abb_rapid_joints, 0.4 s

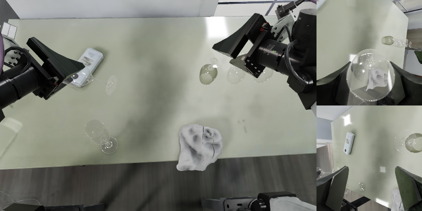R joints 1 79 68 -22 -25 39, 387 -206 241, 74 45 -50, -5 -70 -71, 81. L joints -8 69 61 -25 19 -47, 340 182 248, 75 -43 -51, 11 -67 73, 61. Camera 58 -5 718, 37 -3 -93, -4 -100 2
T_ROB_R: MoveAbsJ [1.4,79.4,67.5,-21.7,-25.4,38.8], vmax, fine, tool0;
T_ROB_R: g_MoveTo 81.4;
T_ROB_L: MoveAbsJ [-8.1,69.1,61.3,-24.7,18.7,-46.8], vmax, fine, tool0;
T_ROB_L: g_MoveTo 61.2;

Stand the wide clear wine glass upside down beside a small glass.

T_ROB_R: MoveAbsJ [11.8,77.4,43.9,29.8,-30.3,86.0], vmax, fine, tool0;
T_ROB_R: g_MoveTo 81.9;
T_ROB_L: MoveAbsJ [-21.3,85.1,49.8,32.6,20.7,-87.3], vmax, fine, tool0;
T_ROB_L: g_MoveTo 20.5;
